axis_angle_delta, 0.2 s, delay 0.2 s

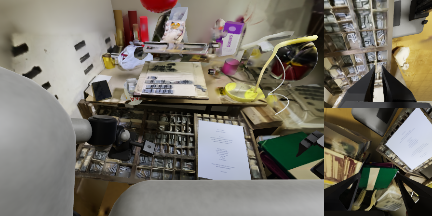R 220 -364 122, 0 -1 -100, 87 49 0, 89. L 315 192 -1, 0 1 -100, -98 18 0, 15. Base. Camera 64 61 522, 69 0 -72, 0 -100 0

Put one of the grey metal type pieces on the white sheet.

right position: 0.0 0.0 0.0; rotation: -0.63 0.55 -0.55 0.1
left position: 0.0 0.0 0.0; rotation: 0.13 0.98 0.17 0.1; gripper: 1.6
base: 1.9 -0.3 0.0
